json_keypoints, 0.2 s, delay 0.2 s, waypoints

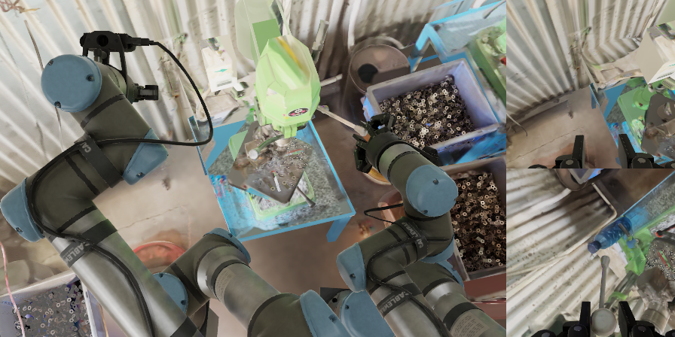R 387 -197 297, 69 21 -69, -72 35 -61, 27. L 373 281 440, 49 2 -87, 3 -100 0, 33. Camera -92 5 1226, 37 4 -93, 6 -100 -1
{"right": {"points": [304.4, -222.9, 380.4, 404.2, -205.4, 311.8, 370.3, -188.9, 283.1]}, "left": {"points": [314.2, 278.8, 544.5, 374.2, 254.1, 440.2, 372.5, 307.2, 440.2]}}

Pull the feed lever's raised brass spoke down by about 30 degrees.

{"right": {"points": [301.5, -222.7, 377.0, 401.8, -205.6, 309.2, 368.6, -188.7, 280.6]}, "left": {"points": [315.0, 278.1, 544.0, 375.1, 253.2, 439.6, 373.3, 306.7, 439.6]}}
